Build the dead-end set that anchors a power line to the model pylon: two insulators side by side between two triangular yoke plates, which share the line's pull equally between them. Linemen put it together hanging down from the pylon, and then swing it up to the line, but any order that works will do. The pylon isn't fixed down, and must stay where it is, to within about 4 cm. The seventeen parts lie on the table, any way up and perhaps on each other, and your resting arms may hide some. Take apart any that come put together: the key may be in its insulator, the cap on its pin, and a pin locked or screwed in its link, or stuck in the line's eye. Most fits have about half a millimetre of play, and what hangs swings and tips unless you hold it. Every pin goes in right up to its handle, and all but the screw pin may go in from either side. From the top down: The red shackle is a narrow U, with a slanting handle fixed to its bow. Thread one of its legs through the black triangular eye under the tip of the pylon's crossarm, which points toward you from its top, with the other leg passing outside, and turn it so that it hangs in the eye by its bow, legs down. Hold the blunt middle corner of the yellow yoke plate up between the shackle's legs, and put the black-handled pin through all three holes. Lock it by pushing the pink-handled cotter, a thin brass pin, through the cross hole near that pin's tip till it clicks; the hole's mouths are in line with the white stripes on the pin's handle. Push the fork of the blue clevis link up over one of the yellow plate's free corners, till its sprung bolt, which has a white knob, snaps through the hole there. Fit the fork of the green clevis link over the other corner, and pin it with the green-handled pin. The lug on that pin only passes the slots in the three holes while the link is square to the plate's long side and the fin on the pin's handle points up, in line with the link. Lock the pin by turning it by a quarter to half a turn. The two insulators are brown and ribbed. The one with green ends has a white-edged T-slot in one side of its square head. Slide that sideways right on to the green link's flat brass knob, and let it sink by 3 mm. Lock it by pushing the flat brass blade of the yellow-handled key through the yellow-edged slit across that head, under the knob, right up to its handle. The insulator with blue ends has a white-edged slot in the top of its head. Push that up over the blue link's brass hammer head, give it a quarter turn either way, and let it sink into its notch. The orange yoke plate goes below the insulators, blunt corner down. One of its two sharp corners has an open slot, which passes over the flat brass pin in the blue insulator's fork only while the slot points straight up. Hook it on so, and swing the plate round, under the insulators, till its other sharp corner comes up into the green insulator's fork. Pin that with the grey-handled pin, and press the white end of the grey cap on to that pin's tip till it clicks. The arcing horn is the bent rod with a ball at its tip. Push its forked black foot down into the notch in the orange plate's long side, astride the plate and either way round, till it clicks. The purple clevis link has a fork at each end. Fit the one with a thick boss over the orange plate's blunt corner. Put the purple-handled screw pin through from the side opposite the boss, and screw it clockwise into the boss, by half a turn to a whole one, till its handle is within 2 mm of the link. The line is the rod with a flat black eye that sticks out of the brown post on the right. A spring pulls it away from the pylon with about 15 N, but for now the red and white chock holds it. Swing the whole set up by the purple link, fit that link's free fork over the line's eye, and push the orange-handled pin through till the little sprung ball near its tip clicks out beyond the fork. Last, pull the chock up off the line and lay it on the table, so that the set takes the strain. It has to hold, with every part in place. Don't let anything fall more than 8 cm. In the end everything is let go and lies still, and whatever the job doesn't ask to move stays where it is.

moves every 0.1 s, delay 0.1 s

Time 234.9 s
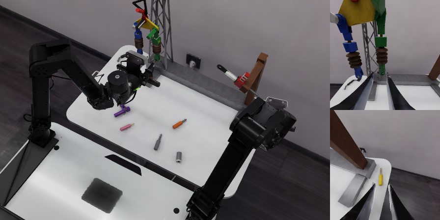C555 R598792446517558579597503476028 L489748480552501586586497448029

R496508498
R497506499499499498500
R499504499
hold
hold
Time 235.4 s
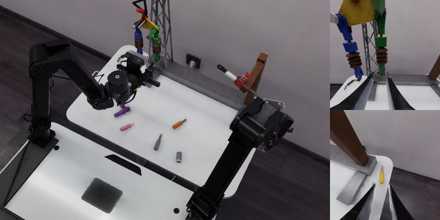C555 R597794445517559579598501478028 L489748480552501586586497448029

hold
R499512506 L506499508501501500500
R499520511 L510498515502502499500
R498517509 L509498513
R501512509 L507499509
R503510509 L507499506
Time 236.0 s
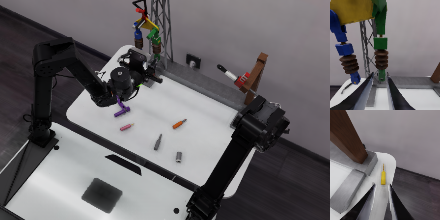C555 R596801448517560578598500479028 L492748484553500585585497447029

R502512508 L506499507
R502510506 L504500506
R502506505 L504501504
R501504504 L504501504
R501503504 L505501506
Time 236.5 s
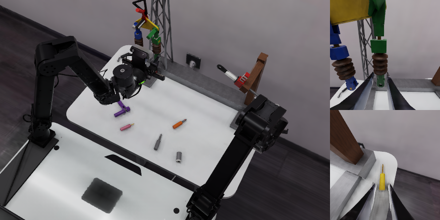C555 R596805451517560578598500479028 L494747487553499585585497447029

R501504503 L505501507
R501504503 L505501507
R501503502 L504501505
R501502502 L503501502
R500502500 L502501501
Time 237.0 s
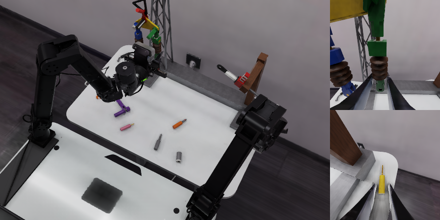C555 R597806452517559579598499479028 L495747490553499585585497447029

hold
hold
R500502499500500501471 L501501500500501501470
R500501499500500501471 L501501500500501501470
R500501499500500501485 L501501500500501501483
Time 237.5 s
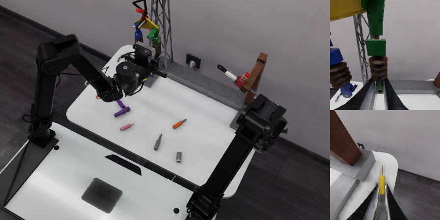C555 R597806452517559579598500479013 L495747490553500585585498447017

R500501499499500501489 L500500500500500500483
R499501499499500500489 L500500500500500500483
R499501499499500500489
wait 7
R498489493
R497477487
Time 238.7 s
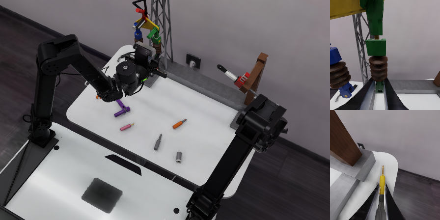C555 R596806452517560578598500479011 L495748490553500585585498447017

R498466486
R500460490504499498490
R488466494505495496490
R476474497506492494490
R467477500507488492490
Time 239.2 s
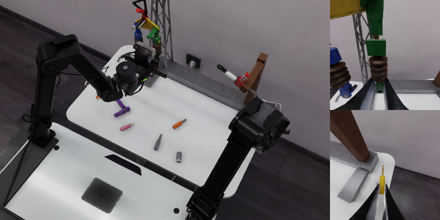C555 R593795444517561577598499479011 L495748490553500585585498447017

R465475503509486489490
R470475505509487489490
R469477506508485488490
R467478505508484486490
R475482506507487489490
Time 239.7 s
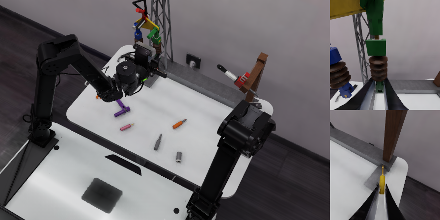C555 R576789442508555583599486499011 L495748490553500585585498447017

R475482507507486488490
R471482508508484486490
R465482510508481484490
R467482511508481483490
R469481512509481483490
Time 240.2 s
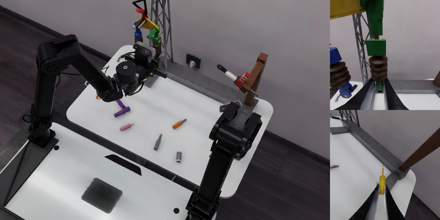C555 R564785443499551586593470519011 L495748490553500585585498447017

R470482513509481483490
R471481515510482483490
R472481515510482483490
R473480517511483483490
R473479518511483484490
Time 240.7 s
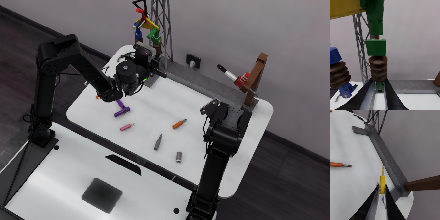C555 R550781448487546588576447539011 L495748490553500585585498447017

R474476521513483483490
R474475521513483483490
R474473522514484484490
R474472523514484484490
R473468524516485485490
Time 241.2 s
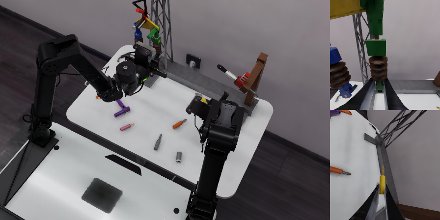C555 R539774456476539589550426546011 L495748490553500585585498447017

R473467524516486485490
R472463524517486485490
R473460525519487486490
R473456524520488487490
R472452523520489487490
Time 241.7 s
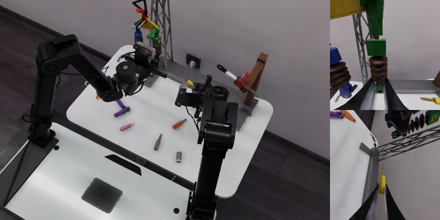C555 R526760467465527590523410536011 L495748490553500585585498447017

R472444522522490488490
R472440520523491489490
R474433517524492491490
R475428514525493492490
R485449508518496495490
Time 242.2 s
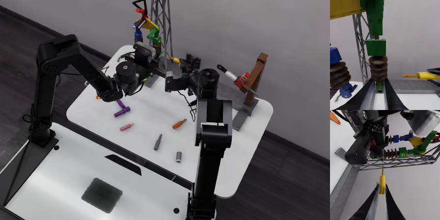C555 R514739476456509589504401512011 L495748490553500585585498447017

R493472503510498498490
R498488500505499500490
R498489500505499500490
R498488500505499500490
R498488501505499500490
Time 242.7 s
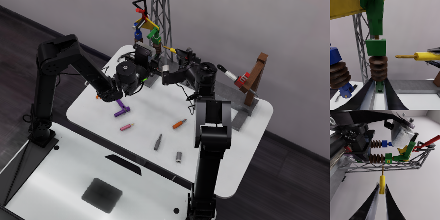C555 R511731477454502589500400503011 L495748490553500585585498447017

R498491500503499500490
R498493500
R499496500
R499497500
R500498500
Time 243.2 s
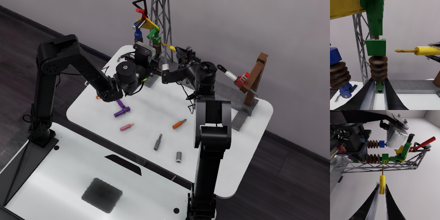C555 R511729477453500589500400500011 L495748490553500585585498447017

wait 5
R498499502499500501490
R496498504498500501490
R494499505497500502490
R495502505496501502490
R498504504496501502490
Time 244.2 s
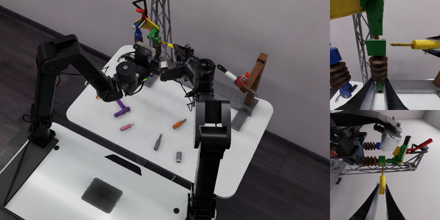C555 R509727478452499588502400500011 L495748490553500585585498447017

R500505502497501501490
R501505501
R501505501
R501505501
R501504501
R501504501
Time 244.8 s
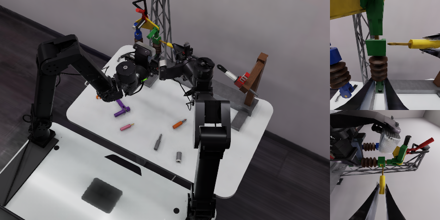C555 R509727479453500588503400502011 L495748490553500585585498447017

R501503501
R500502501
hold
hold
hold
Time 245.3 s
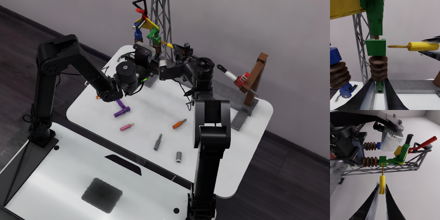C555 R509728479453501588503400503011 L495748490553500585585498447017

hold
R499500501
R499501501
R498501501
R498500502
R497499502
R497499502
R497499501
